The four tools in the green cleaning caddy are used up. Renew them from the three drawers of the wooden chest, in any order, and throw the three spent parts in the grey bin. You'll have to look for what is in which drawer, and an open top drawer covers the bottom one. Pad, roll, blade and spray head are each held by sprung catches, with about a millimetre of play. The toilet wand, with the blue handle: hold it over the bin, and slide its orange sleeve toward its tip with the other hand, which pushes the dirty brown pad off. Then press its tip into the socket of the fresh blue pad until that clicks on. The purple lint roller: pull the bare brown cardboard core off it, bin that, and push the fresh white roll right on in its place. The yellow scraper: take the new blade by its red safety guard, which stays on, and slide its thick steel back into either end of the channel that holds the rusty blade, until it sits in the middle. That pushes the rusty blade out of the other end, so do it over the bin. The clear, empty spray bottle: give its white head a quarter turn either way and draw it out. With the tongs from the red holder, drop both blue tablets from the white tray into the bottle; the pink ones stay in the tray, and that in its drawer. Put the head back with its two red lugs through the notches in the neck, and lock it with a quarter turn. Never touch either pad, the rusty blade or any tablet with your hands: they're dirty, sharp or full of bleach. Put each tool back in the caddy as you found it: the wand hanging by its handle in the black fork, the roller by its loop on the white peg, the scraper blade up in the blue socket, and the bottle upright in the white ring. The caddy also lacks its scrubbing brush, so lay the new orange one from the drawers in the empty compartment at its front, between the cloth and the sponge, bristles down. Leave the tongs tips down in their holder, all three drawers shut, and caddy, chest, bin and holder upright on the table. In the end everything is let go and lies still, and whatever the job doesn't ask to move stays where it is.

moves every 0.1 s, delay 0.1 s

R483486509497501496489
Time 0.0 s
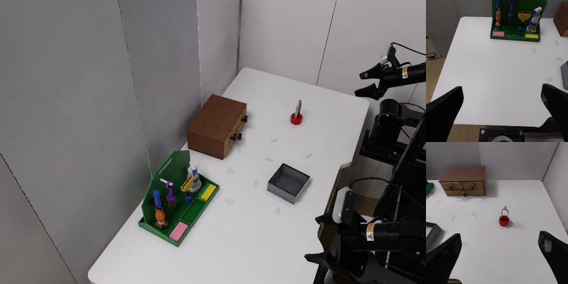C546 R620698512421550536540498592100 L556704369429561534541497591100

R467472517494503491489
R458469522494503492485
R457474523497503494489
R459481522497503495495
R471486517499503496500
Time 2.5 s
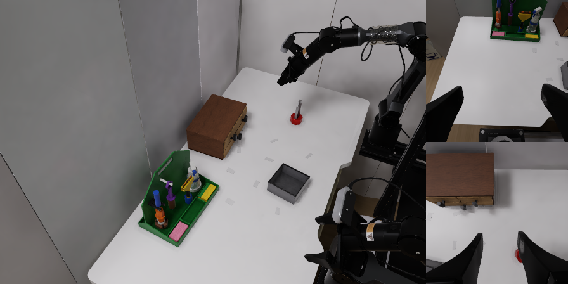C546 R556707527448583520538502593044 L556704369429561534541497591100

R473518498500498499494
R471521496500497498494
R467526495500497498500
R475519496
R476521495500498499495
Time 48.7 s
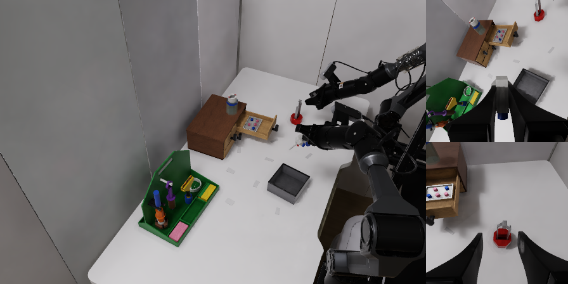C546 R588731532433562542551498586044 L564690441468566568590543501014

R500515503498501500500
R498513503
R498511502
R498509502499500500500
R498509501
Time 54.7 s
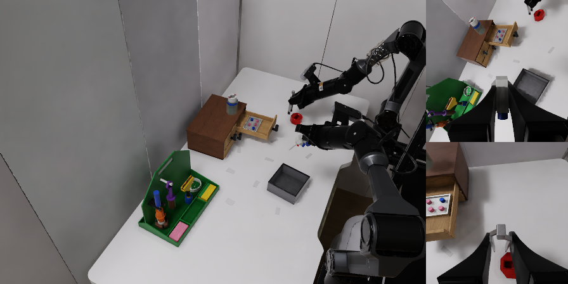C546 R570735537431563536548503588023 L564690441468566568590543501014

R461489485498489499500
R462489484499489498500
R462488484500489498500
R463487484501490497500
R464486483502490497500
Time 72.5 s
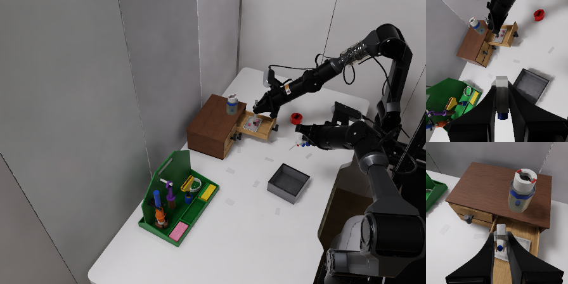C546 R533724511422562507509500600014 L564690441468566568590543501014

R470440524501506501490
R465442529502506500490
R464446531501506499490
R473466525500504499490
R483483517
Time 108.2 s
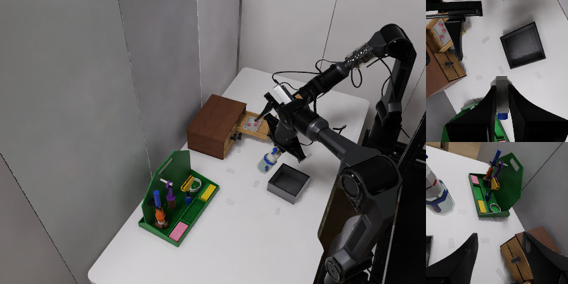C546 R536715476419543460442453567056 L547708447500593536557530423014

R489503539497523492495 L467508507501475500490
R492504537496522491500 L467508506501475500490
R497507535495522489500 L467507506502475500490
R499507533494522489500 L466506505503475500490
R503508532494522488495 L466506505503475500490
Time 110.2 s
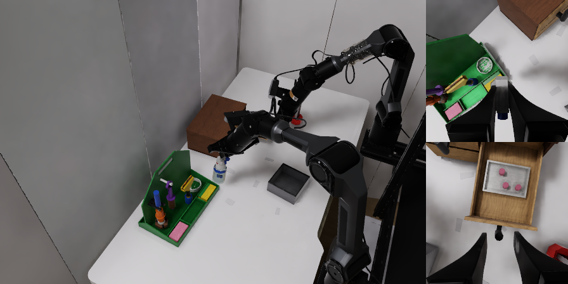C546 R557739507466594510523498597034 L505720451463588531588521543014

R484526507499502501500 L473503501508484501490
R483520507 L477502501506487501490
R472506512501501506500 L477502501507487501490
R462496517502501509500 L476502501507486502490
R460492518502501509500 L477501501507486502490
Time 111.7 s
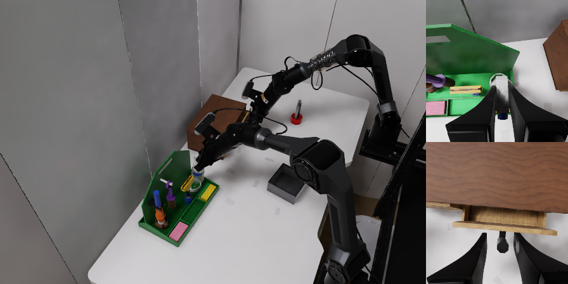C546 R532748518459590512529500596034 L487726451448580532553500585014

R488493506 L493512498503499503490
R488493506 L493511498503499503490
R488493506 L493511498503499503490
R489493506 L493510498503499503490
R492493505 L494507499502500503490
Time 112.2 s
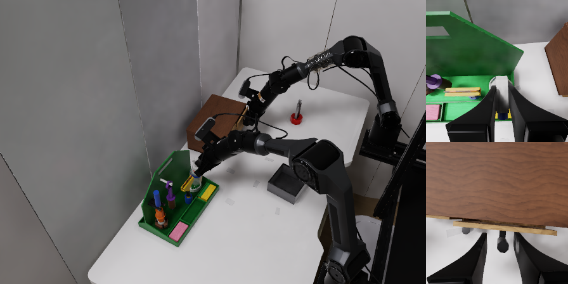C546 R529748519459590513529500596034 L486730451445576535552498586014

R494493504 L495504499
R494493503 L496503499
R494493503 L496503499
R495493503 L496503498
R496494503 L497502499
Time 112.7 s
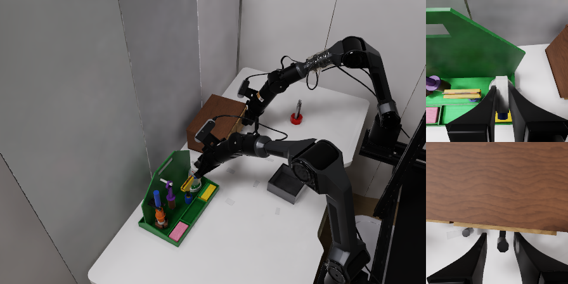C546 R528747520458590512529500596034 L485730451444575536552498586014

R497496502 L498502499
R497497501
R498497501
R498497501
R498497501
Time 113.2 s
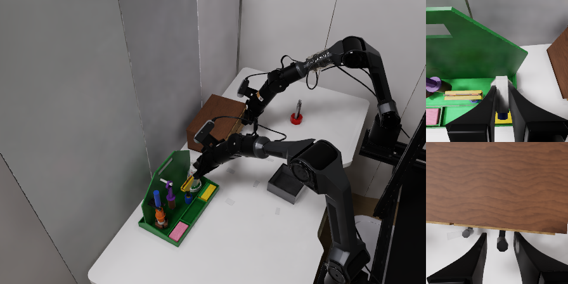C546 R528747520458590512529500596034 L485731451444574536552498586014

R498497501
R498497501
R498498501
R498497501
R498498501
R498498501
R498498501
R498498501
R498498501
R499498501
R499498501
R498499500
R499499500
hold
R509488496 L501503499
R519478491 L501506499
R518482491 L501505499
R516497492499500497500 L501504499
R516512493499500494500 L502503498
R516517492498500493500 L503504499
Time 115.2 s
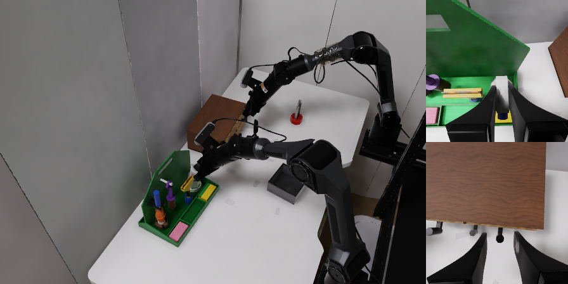C546 R528737520452586514528501596034 L485733450444575536552498586014

R515517492498501493500 L503505499
R514515493498501493500 L502506500
R512512494499501494500 L501508500
R509509495499500495500 L500508499
R506507496499500497500 L500506499
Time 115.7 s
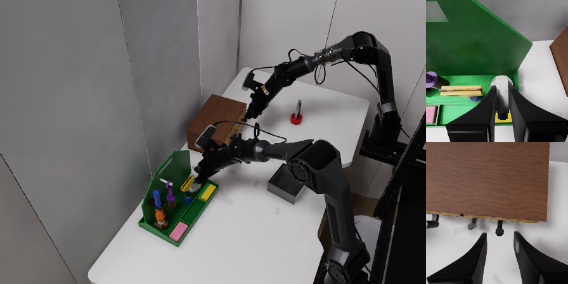C546 R531740519455588513529501596034 L485735450443574536552498586014

R495496491500499500500 L500504500498500498490
R484485485500499503500 L499502502496500497490
R476477479500499506500 L497502503495500496490
R472473477500498507500 L495502502494499495490
R478479481501498505500 L496502501494499496490
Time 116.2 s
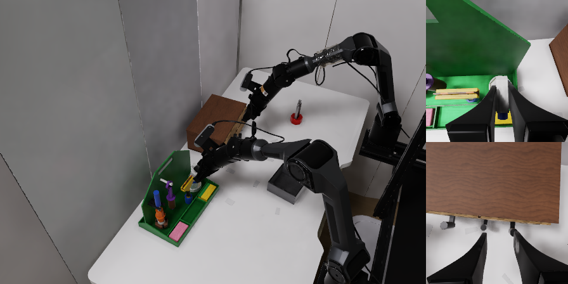C546 R527735513453587512528502596034 L485736452445576535553498585014

R482489475 L497502501494499495490
R486497472500499500500 L497502501494499495490
R487501471500498498500 L498501502494499495490
R491501483 L499501501495499497490
R495505488501499498494 L500501500496500497490
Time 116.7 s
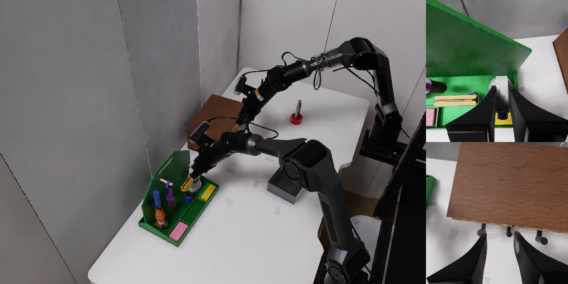C546 R520732502451587510525503597034 L483736453449581530552501586014

R498508490501500498494 L499501500496500497490
R498509489501500497500 L499501500496500497490
R498508489 L500501500497499497490
R497506491501499498500 L500501500498500498490
R497505493 L500500500498500498490
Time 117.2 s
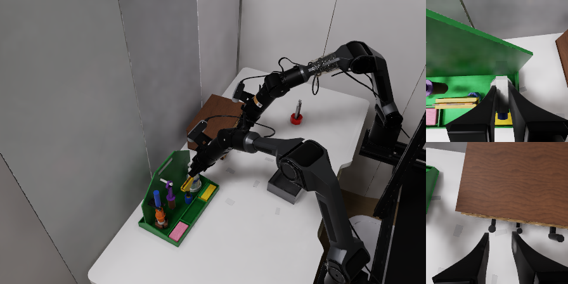C546 R520735497454588510525502597028 L482736453451583527552503586014

R497504494 L501500500498500498490
R497504494501499499500 L501500500497499498490
R497505494 L500500500498499498490
R497504497
R497501499
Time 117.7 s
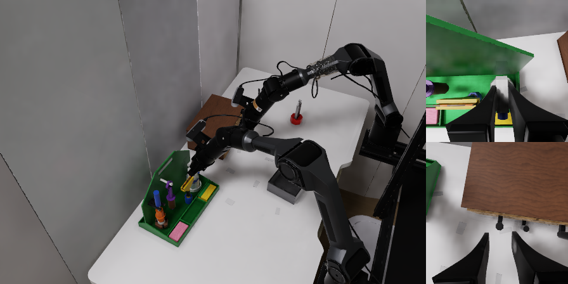C546 R521737494456589510524501597028 L482736453452584526551503586014

R497500501
R497500501
R497499501
R497500501
R497500501
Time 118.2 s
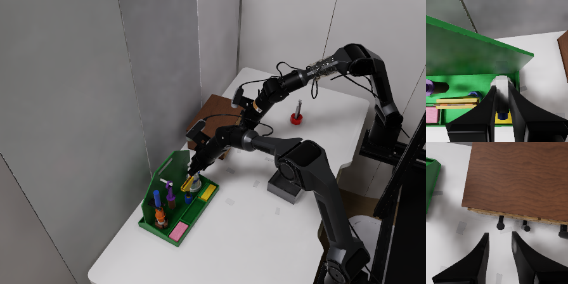C546 R520737494456589510524501597028 L482736453452584525551503586014

hold
hold
hold
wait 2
R496511501 L500501501
R492522503
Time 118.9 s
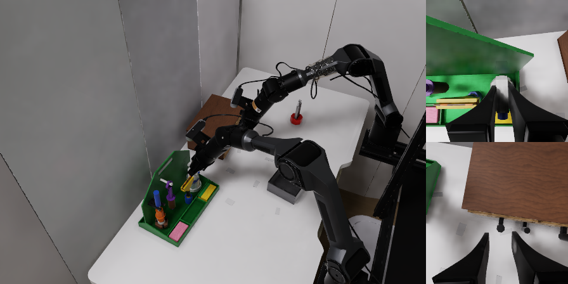C546 R520738494456589510523500597028 L482736453452584525551503586014

R490526503
R489523504
R491512503 L501501500500500500514
R493503503
R495498503 L501501501499501500496
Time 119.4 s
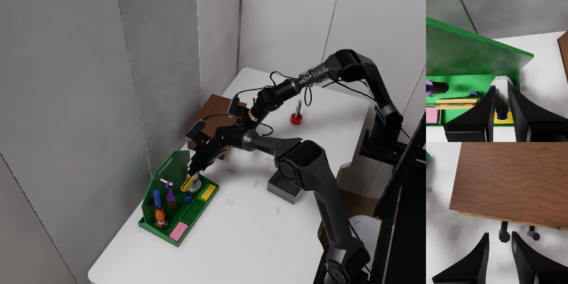C546 R518747494458590510522499597028 L482736453452584525551503586021

R496497503 L501501501500501500489
R496497503
R497498502
R498498501
hold
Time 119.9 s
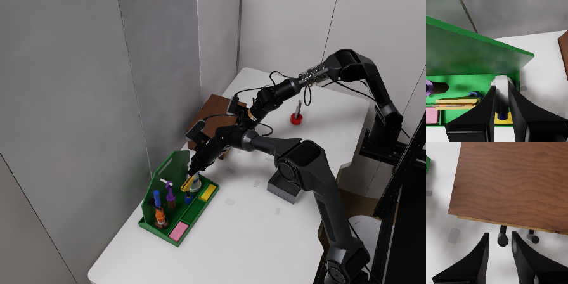C546 R517747494456589510523500597028 L482737453453584525551504586015

R500499500499500500486 L500499500500500500514
R500499500499500499486 L500500500500500500514
R500499500500500499493 L500500500500500500507
hold
R503502499
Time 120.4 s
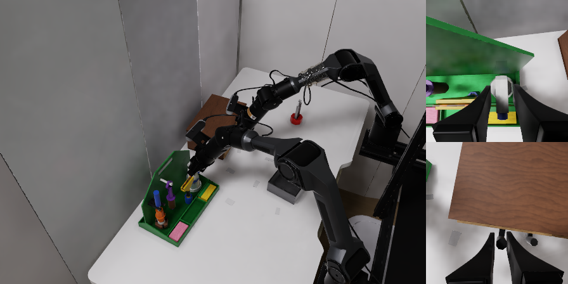C546 R516746495455589510524501597014 L482737453453584525552504586028

R503503500
R503503500500500499493
R502502500500500499493
R502502499500500499495
R502502499500500499495
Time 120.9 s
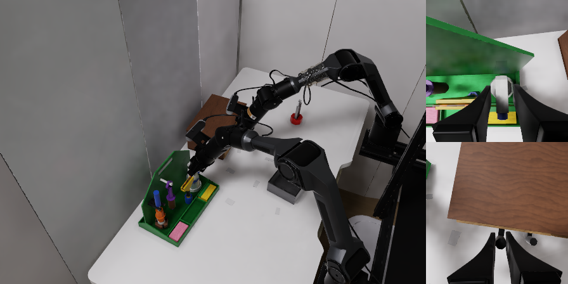C546 R516746495456589510524501597013 L482737453453584525552504586028

R501502499500500499495
R501502500 L503495499
R501501500 L505491498
R507502497 L512479494
R513502494499500498490 L518468490
R517502492499500497490 L521465488
R527503488499500495490 L515477491
R536503484498500493490 L508490494
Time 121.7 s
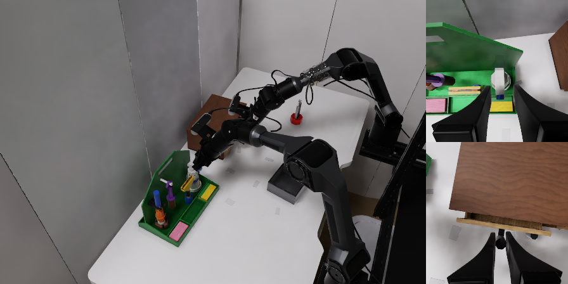C546 R519746494457590510523501597013 L486727452452584526552503586028

R533503485498500494490 L504499496
R535503484498500494490 L503501496
R535503484498501493490 L503501496
R535503484498501493490 L503500497
R525503488499501495490 L502500498
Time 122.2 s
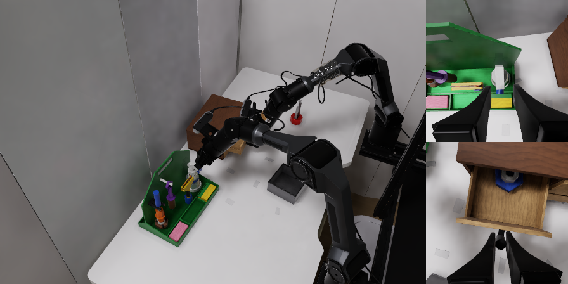C546 R531746488463593508522501597013 L488726451452584525552503586028

R522502490499501495490 L501498499
R521502490499501496490
R521502490499501496490
R520502491499501496490
R517502492499501496490
